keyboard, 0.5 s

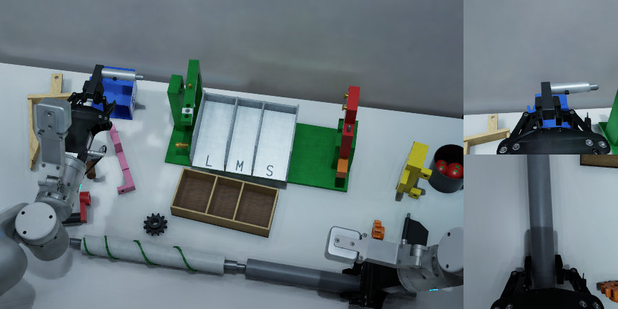R 187 1024 344, -48 86 16, 17 -9 98, 29. L -227 917 635, 18 1 98, 98 -5 -18, 14. Camera 1043, 0 87 49, 100 0 0

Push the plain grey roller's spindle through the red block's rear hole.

R> a1 r44 w12 i5 l1 x29 L> x14
